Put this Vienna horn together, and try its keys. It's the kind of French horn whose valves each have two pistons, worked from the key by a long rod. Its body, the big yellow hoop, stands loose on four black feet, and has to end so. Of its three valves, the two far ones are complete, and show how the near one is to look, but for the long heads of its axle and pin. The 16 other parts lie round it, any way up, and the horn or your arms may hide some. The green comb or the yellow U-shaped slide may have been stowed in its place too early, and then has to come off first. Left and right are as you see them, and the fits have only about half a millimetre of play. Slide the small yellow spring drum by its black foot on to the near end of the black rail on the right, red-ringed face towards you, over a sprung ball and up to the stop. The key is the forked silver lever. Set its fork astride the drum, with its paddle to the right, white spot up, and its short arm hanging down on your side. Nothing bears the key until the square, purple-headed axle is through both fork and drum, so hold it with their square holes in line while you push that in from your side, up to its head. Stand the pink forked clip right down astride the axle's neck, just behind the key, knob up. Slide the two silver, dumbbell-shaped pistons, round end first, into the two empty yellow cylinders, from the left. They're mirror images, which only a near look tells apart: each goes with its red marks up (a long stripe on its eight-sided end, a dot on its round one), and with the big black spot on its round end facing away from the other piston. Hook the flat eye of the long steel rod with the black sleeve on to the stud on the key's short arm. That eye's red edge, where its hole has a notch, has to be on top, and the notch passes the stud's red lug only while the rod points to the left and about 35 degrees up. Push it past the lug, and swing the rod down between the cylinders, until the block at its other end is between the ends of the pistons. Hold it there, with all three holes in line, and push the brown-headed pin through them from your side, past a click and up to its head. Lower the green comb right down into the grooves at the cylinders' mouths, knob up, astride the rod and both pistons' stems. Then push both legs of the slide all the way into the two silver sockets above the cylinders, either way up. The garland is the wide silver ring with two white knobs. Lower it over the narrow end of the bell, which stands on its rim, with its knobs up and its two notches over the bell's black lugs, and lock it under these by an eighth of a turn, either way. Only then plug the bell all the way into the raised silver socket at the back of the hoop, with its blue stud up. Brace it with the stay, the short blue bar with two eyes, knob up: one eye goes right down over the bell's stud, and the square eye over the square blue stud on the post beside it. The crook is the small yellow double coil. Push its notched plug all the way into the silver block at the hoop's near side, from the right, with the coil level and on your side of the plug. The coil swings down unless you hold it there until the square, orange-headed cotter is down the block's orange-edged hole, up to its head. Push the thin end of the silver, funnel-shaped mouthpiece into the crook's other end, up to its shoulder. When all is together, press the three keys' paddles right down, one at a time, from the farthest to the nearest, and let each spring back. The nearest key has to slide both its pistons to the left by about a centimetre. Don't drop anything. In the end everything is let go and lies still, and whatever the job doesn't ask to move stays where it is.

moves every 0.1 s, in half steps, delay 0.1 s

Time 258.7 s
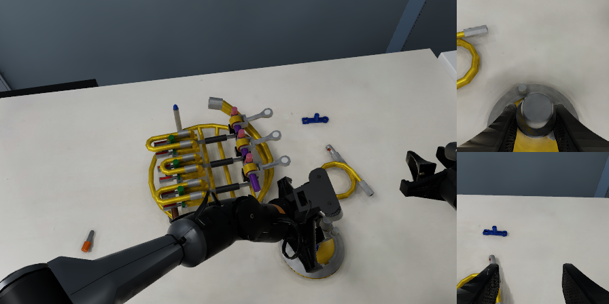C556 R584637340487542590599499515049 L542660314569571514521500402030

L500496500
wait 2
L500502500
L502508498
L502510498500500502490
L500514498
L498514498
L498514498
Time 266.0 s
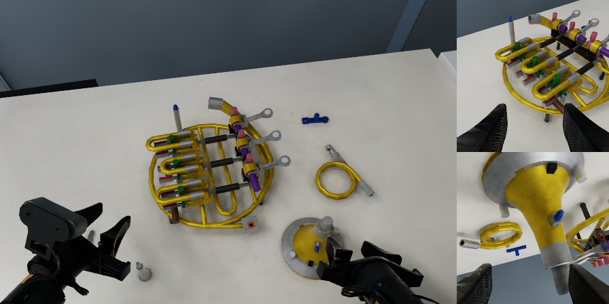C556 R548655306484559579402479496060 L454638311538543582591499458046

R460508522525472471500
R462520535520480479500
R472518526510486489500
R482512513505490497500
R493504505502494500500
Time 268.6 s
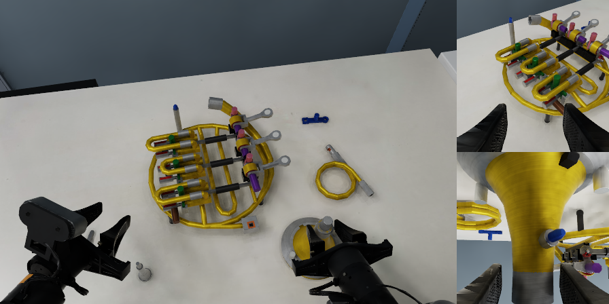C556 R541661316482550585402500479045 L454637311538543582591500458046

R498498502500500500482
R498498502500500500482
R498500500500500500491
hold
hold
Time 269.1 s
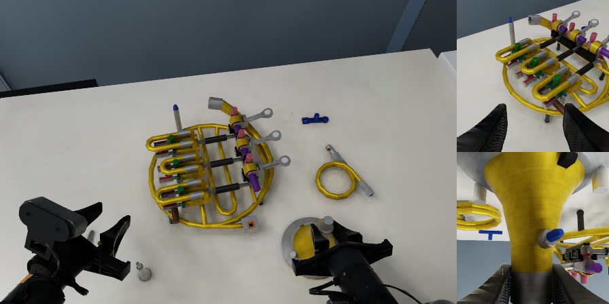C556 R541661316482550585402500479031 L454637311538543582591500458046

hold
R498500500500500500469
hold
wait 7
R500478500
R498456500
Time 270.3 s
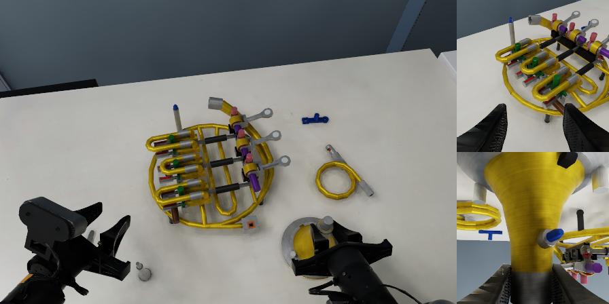C556 R541661316482550585402500479031 L454637311538543582591500458046

R485422516502510502490
R475394532507524507490
R469384544503536509490
R472384546498544510490
R477394541488546510490
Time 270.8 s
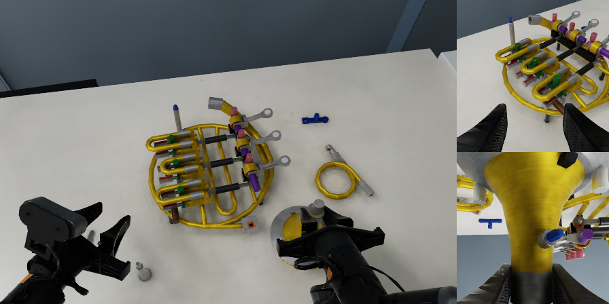C556 R534647319489553584401496490031 L454637311538543582591500458046

R478404535480544511490
R473418530474536512490
R468424525470530513490
R452428525468520521490
R439428525467512527490
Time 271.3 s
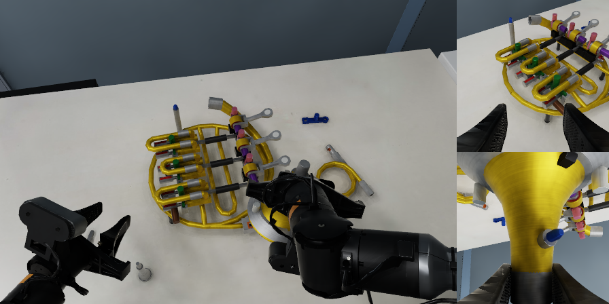C556 R525631325505567574402487518031 L454637311538543582591500458046

R427428527470506534490
R421426528472502536490
R418422534475498541490
R415418537479494543490
R414416543483492546490
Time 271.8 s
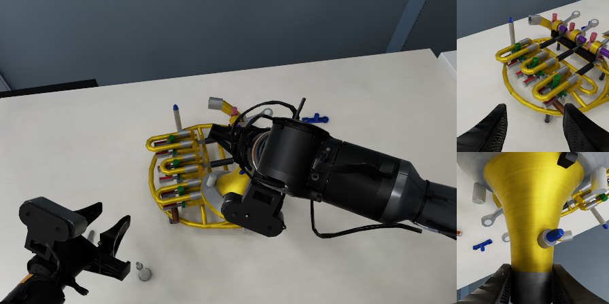C556 R509619331492582557408472527031 L454637311538543582591500458046

R414416545484492548490
R422422546487494546490
R428426547487494546490
R443436538492496539490
R447442542494496540490
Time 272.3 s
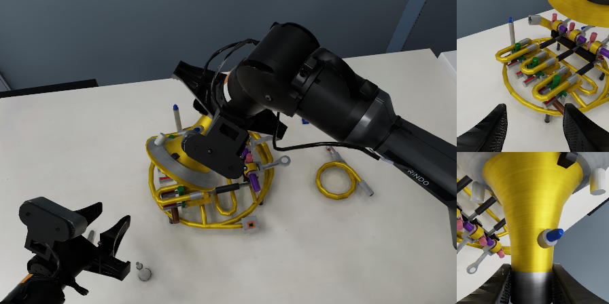C556 R492609341469584545417453529030 L454637311538543582591500458046

R442442546493498543490
R449444543496500540490
R448446550497502542490
R444444558499504546490
R451444553501506545490
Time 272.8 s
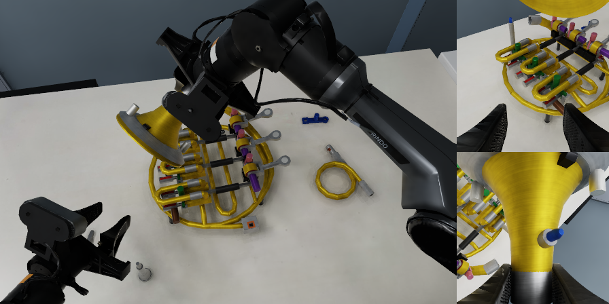C556 R482608350454580537426442534030 L454637311538543582591500458046

R454450562499510546490
R453456566497512548490
R460454559499512544490
R464464561497518544490
R465470565493520543490
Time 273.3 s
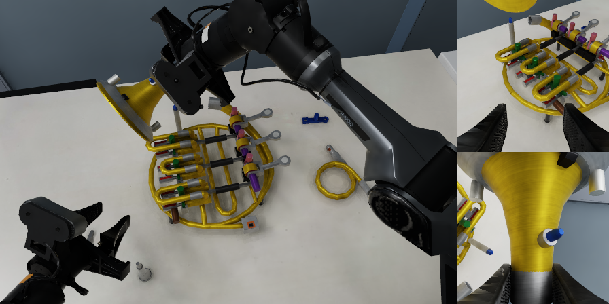C556 R474611362441573535441432543030 L454637311538543582591500458046

R471464558493520541490
R477472559492522539490
R478480561492526539490
R481474556492524537490
R483482556492526537490
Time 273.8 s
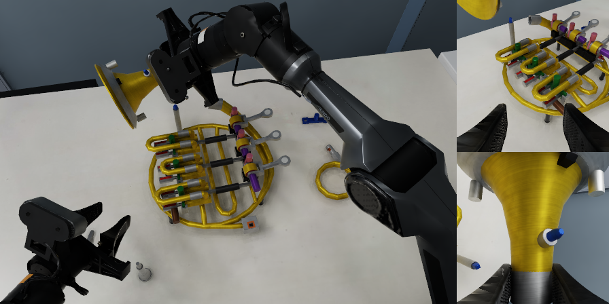C556 R469621373435568535457430556030 L454637311538543582591500458046

R487488557490528537490
R488484553490528535490
R492496551489528533490
R496506550487530530490
R498506548487530528490
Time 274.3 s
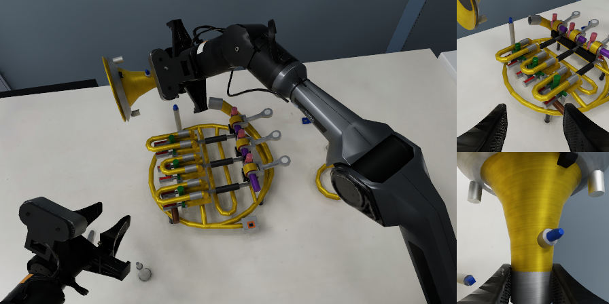C556 R466633381433565537474433570030 L454637311538543582591500458046

R501510547488530526490
R503514543488530526490
R506514541488532526490
R508516538488532522490
R509512532491530521490
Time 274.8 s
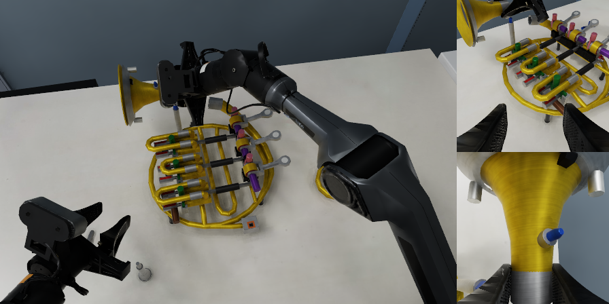C556 R467649387436566539490443581030 L454637311538543582591500458046

R508506526493526519490
R505502517494520515490
R507506509494514511490
R504502503494512509490
R499488504498512510490
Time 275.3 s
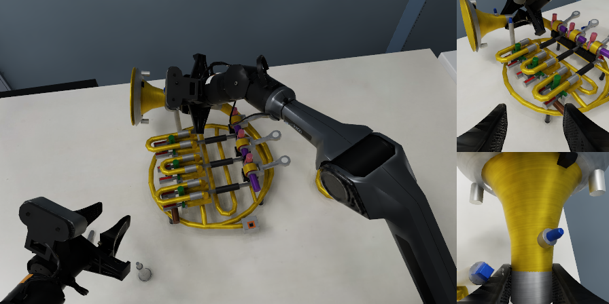C556 R471659389439568541502450586030 L454637311538543582591500458046

R498468510502512512490
R496454515506512513490
R499446518510510514490
R503444517510510514490
R508444515510508514490
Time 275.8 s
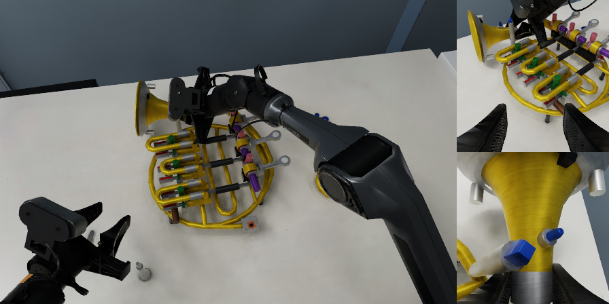C556 R472666388441571539504454589030 L454637311538543582591500458046

R509440518510508514490
R505434521512508512490
R504432525512508512490
R504432525512508512490
R504432525512508512490
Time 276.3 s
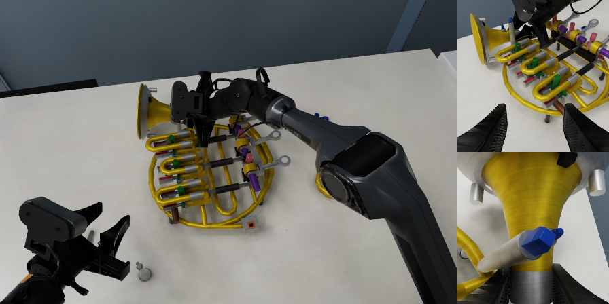C556 R473667386441571539504455589030 L454637311538543582591500458046

R504432525512510512490
R504432525510510512490
R501438522510508512490
R498454516507506509490
R495474507505502507490
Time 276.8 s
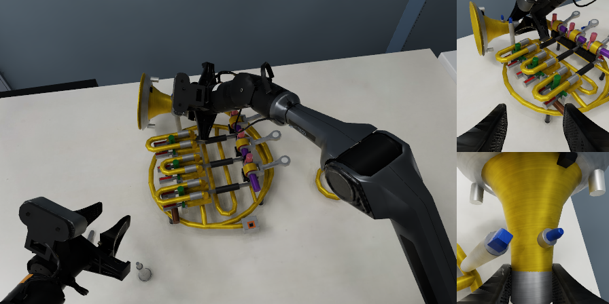C556 R474661389440567543508451587030 L454637311538543582591500458046

R496490501
R496498499
hold
hold
hold
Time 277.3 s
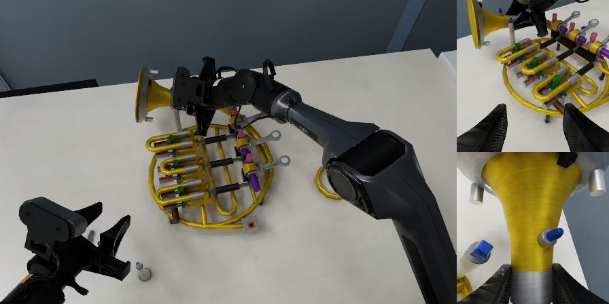C556 R473659390438565545511451586030 L454637311538543582591500458046

R500500500
R502498502
R504498501
R506500501
R510502500
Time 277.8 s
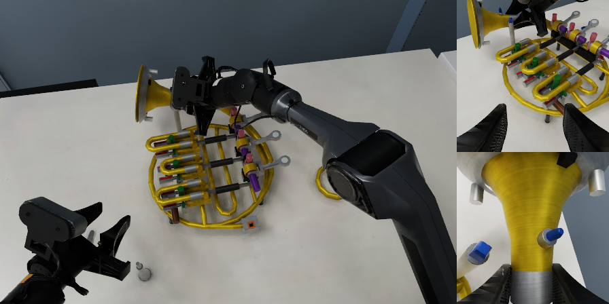C556 R473659390438565545510450586030 L454637311538543582591500458046

R512504500
R514504498
R514506498
R510506498
R506504499
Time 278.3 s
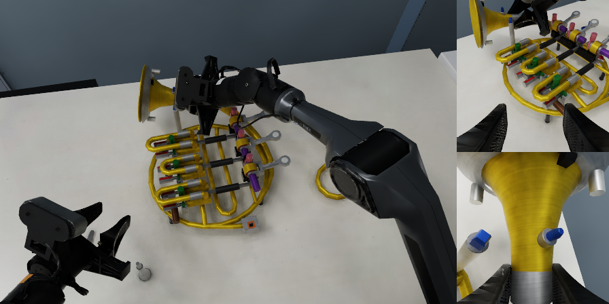C556 R475659390438565545509450586030 L454637311538543582591500458046

R504504501
R504504501
R504502501
R504502501
hold
hold
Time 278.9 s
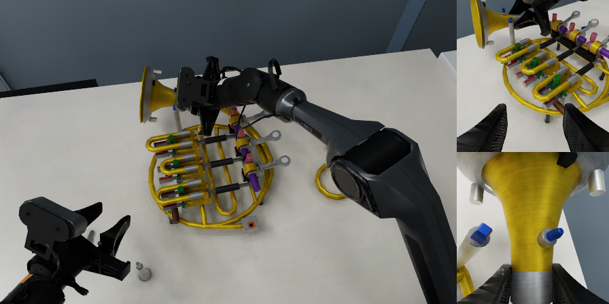C556 R475659390438565544510450586030 L454637311538543582591500458046

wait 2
R500500498500502502490
R500502498
R502502500
R504502501
R506502499
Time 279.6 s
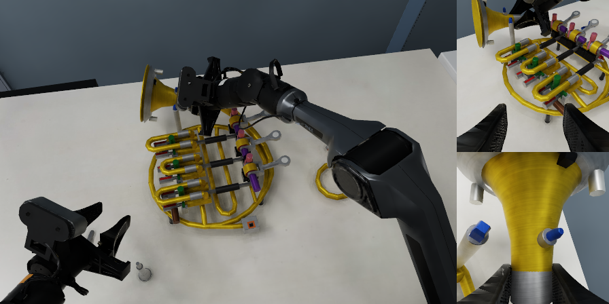C556 R476659390438564545511451586030 L454637311538543582591500458046

R508502499
R506502501
hold
hold
hold
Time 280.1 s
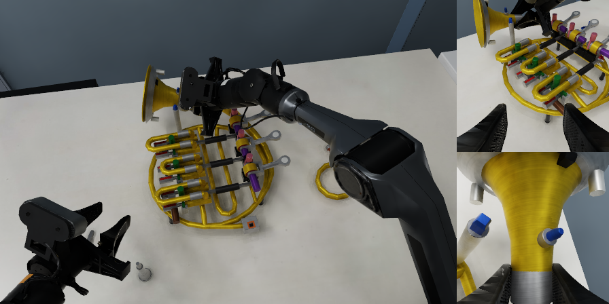C556 R477659390438564545511450586030 L454637311538543582591500458046

hold
R500502498
hold
R502502498
R504502499
R508502499
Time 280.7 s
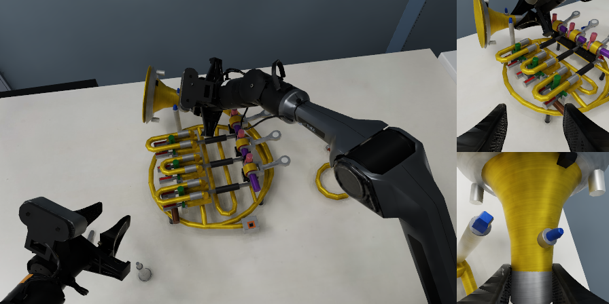C556 R477659390438564545511450586030 L454637311538543582591500458046

R514504500
R516504501
R516506501
R514506498
R514506498
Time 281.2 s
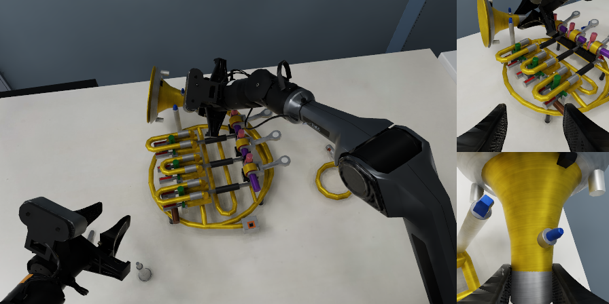C556 R479660390438564545511450586030 L454637311538543582591500458046

R516504501
R514506500
R514506500
R512504500
R508504499
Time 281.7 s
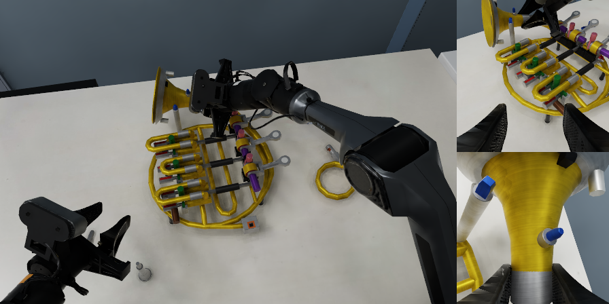C556 R482660390438564545511450586030 L454637311538543582591500458046

R506504499
R504502499
hold
hold
hold
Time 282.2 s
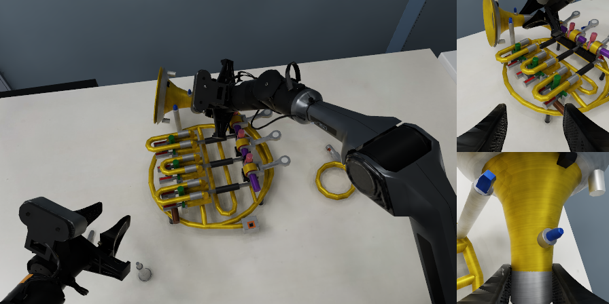C556 R483660390438564545511450586030 L454637311538543582591500458046

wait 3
R500504498
R498504498
R498504498500500500518
R498504498500500500518
R498504498500500500515
R497518495
R497524493
R499522494
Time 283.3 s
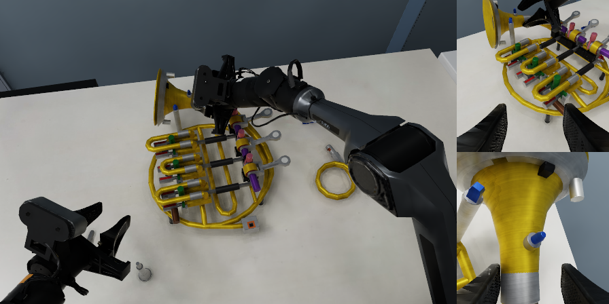C556 R483657391437562547513449585047 L454637311538543582591500458046

R499520496
R504514490
R510508487
R521498481
R528478476
R523476485
R511482492
R503494494
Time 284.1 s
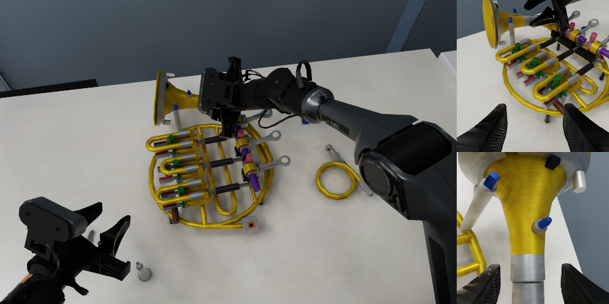C556 R486656388438563547512449585047 L454637311538543582591500458046

R501500492
R501500492
R501500494
R499500496
R499500496
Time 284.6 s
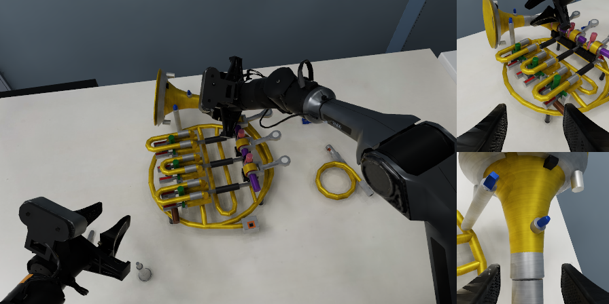C556 R487656388438563547512449585047 L454637311538543582591500458046

hold
hold
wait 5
R520472501500508502493
R540444504497514504493
R573442511493532507500
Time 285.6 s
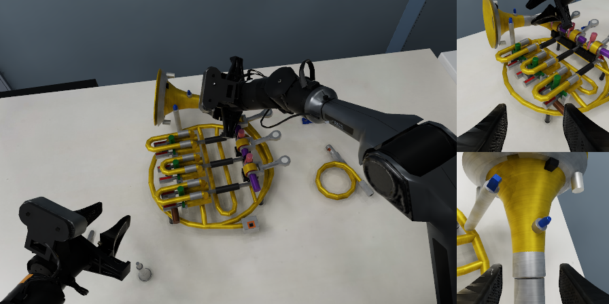C556 R488654387438563547514450586043 L454637311538543582591500458046

R594454519489544506500
R620482521482560509500
R634496525482570513500
R640504522483576520500
R641506520488580526500
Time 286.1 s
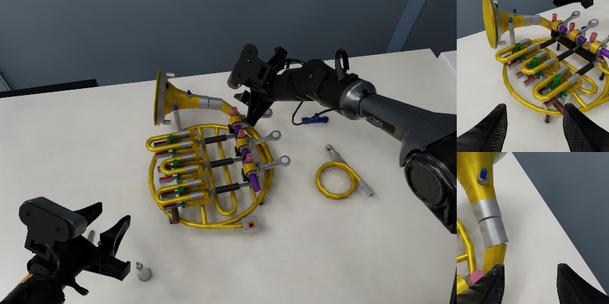C556 R509647389452566558546462580041 L454637311538543582591500458046

R636514513491580531500
R633520507494578536500
R628530500498576536500
R624538495500574536500
R608546495503566535500
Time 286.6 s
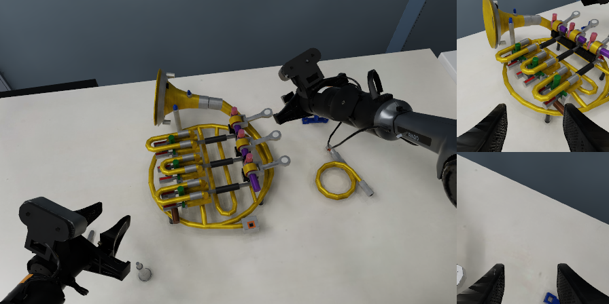C556 R536653388476565572587483545041 L454637311538543582591500458046

R594550494505558531500
R564566502507542521500
R545586509505532517500
R523590524503518509500
R509582536503508505500
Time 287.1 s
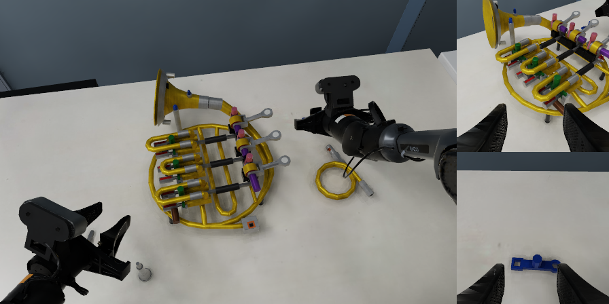C556 R552667386492563577599500510041 L454637311538543582591500458046

R501546533
R498514526506498499500
R497494520508498499500
R495492517508498499500
R496494515506498499500
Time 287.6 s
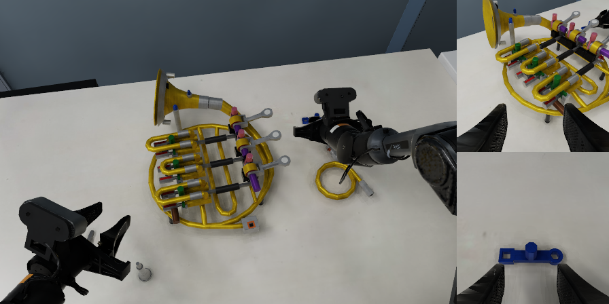C556 R553676388493564577600501508041 L454637311538543582591500458046

R496494514506498499500
R496496510
R499498506
hold
hold
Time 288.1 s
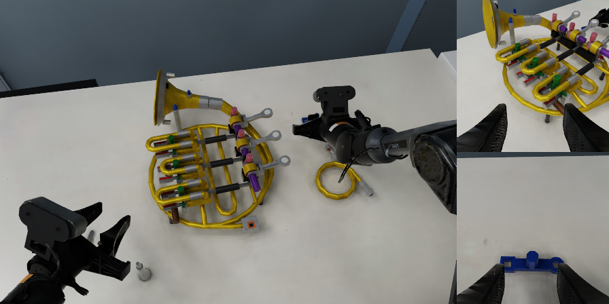C556 R552675390493562578600500509041 L454637311538543582591500458046

hold
hold
R501508508
R501516516
R502516514
R500514514500502500500
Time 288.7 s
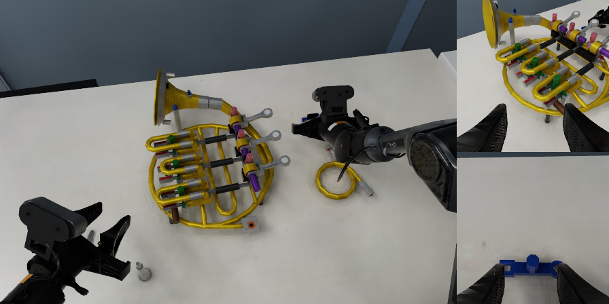C556 R552677392493562578600500509041 L454637311538543582591500458046

R500512512
R500510514
R500510512
R500510512500502500485
R502510512500502500485
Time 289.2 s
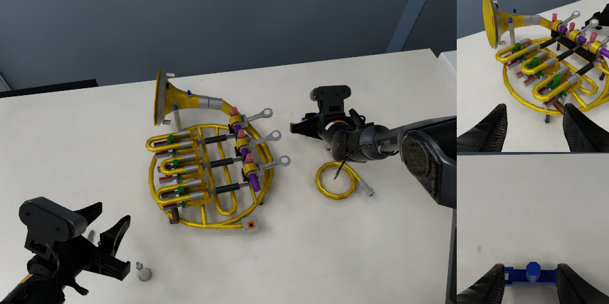C556 R552679395493562579600500509037 L454637311538543582591500458046

R502508510500502500492
R503506507
R504502503
hold
hold
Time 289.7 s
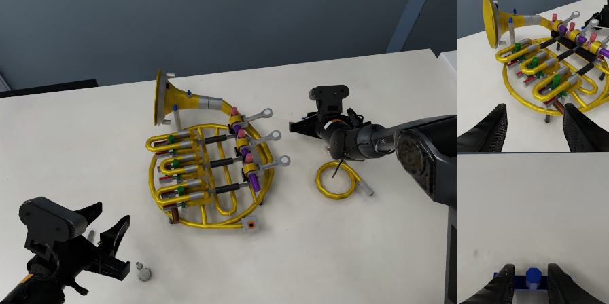C556 R552681396493561579600500508026 L454637311538543582591500458046

R502500500500502500483
R502500500500502500483
R502500500500500500492
hold
hold
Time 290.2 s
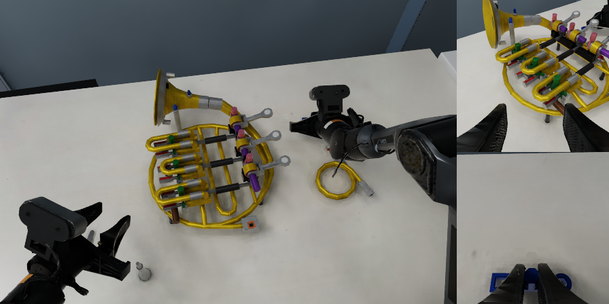C556 R552681396494561579600500508011 L454637311538543582591500458046

hold
R498500500500500500489
R498500500500500500489
R498500500500500500490
R498502500500500500490
R498500500500500500490
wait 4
R500478500
R500456498
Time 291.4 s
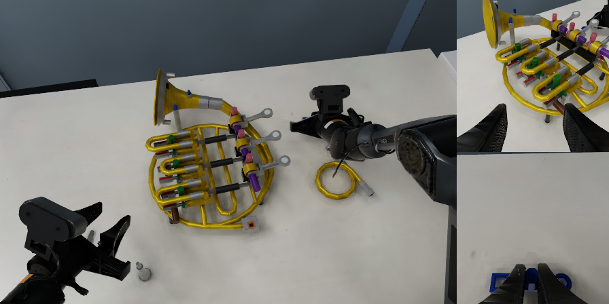C556 R553681396494561579600500508010 L454637311538543582591500458046

R473422506500492502490
R445396516499484504490
R406388520499472504490
R380392518499464504490
R363404507498456502490
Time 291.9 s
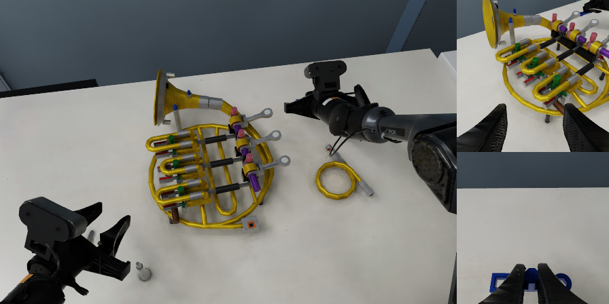C556 R544665400486561578599502516010 L454637311538543582591500458046

R359412498496454499490
R356418486496452497490
R354422477499450496490
R354432465499448496490
R353442457497446495490
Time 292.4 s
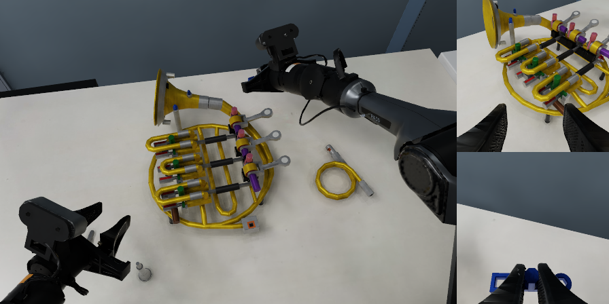C556 R514647401461560570588502547010 L454637311538543582591500458046

R353458443497444495490
R352466434499444496490
R361480430499446496490
R372492427500448498490
R406516443498460498490
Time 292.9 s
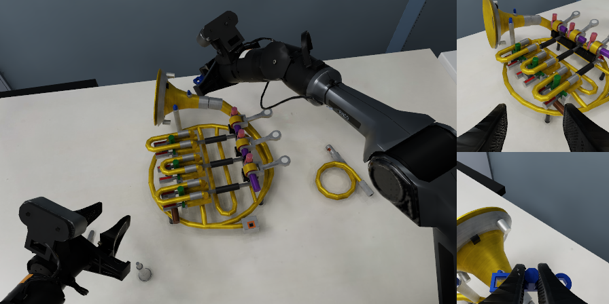C556 R484638391439560552565500576010 L454637311538543582591500458046

R434534457498472498490
R467540477498486500490
R486538488498492500490
R495524495
R500512498
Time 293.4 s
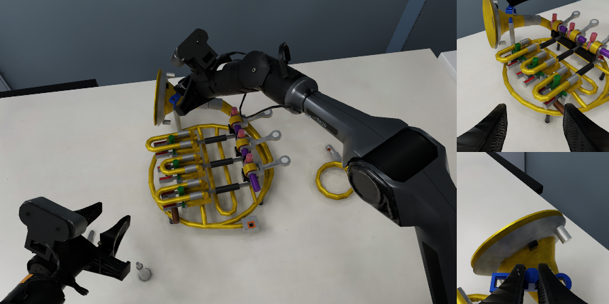C556 R473643384432561542552499585010 L454637311538543582591500458046

R503506496
R503504496
R503504496
R503502496
hold
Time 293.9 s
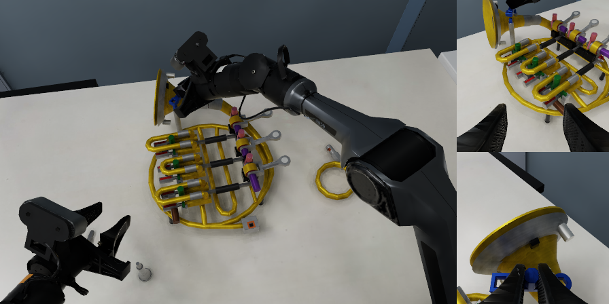C556 R473645384432561541552500586010 L454637311538543582591500458046

hold
hold
R500496500
R500496500
R500496500
R500496500
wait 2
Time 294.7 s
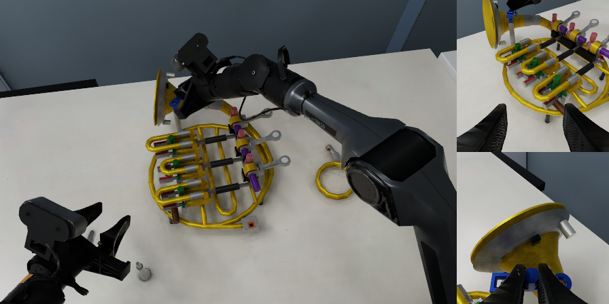C556 R473645384432561541552500586010 L454637311538543582591500458046

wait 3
R502500502
R501502504
R501504504
R501506504
R501508504
R501512504
R501514504
R503516505
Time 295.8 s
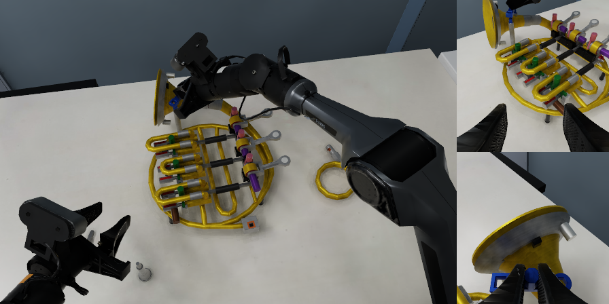C556 R473645384432560541551500586010 L454637311538543582591500458046

R504518503
R504516503
R503514505
R503512505
R503512505
